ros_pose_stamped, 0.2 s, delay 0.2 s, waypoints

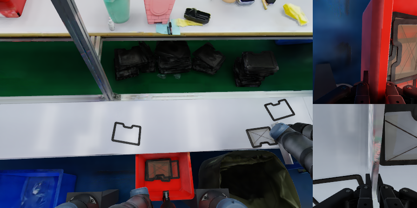R 384 -708 52, 42 4 -91, -8 100 0, 9. L 50 -81 -84, 42 3 -91, 90 6 42, 15. Camera 146 5 941, 38 -5 -92, -2 -100 4
right_pose: {position: {x: 0.3837, y: -0.7076, z: 0.0523}, orientation: {x: -0.038, y: 0.975, z: 0.011, w: 0.217}}
right_gripper: {position: 0.0085}
left_pose: {position: {x: 0.0505, y: -0.0810, z: -0.0845}, orientation: {x: 0.669, y: 0.711, z: 0.157, w: 0.148}}
left_gripper: {position: 0.0152}

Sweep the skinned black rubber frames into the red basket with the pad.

right_pose: {position: {x: 0.3923, y: -0.6680, z: 0.0529}, orientation: {x: -0.012, y: 0.976, z: 0.005, w: 0.217}}
right_gripper: {position: 0.0000}
left_pose: {position: {x: 0.0509, y: -0.0813, z: -0.0842}, orientation: {x: 0.668, y: 0.712, z: 0.157, w: 0.148}}
left_gripper: {position: 0.0000}
